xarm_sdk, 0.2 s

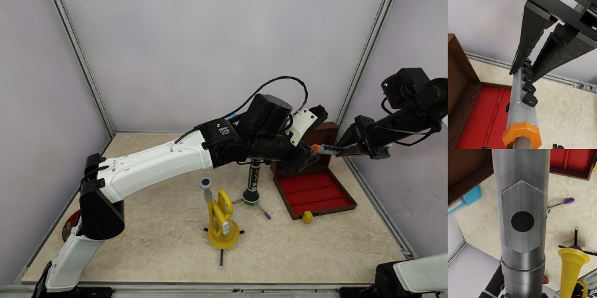R 260 -297 296, 34 49 -80, -88 -13 -46, 20. L 227 -201 318, 33 -86 -40, -93 -36 1, 36. Camera -170 7 659, 77 0 -64, 0 -100 0
right.set_servo_cartesian([259.9, -297.3, 296.4, -150.3, 22.8, -69.4])
right.set_gripper_position(178)
left.set_servo_cartesian([227.4, -200.8, 317.9, 179.1, -66.3, -68.1])
left.set_gripper_position(326)

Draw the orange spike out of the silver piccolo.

right.set_gripper_position(74)
left.set_servo_cartesian([227.1, -199.7, 331.0, 180.2, -67.9, -69.6])
left.set_gripper_position(321)
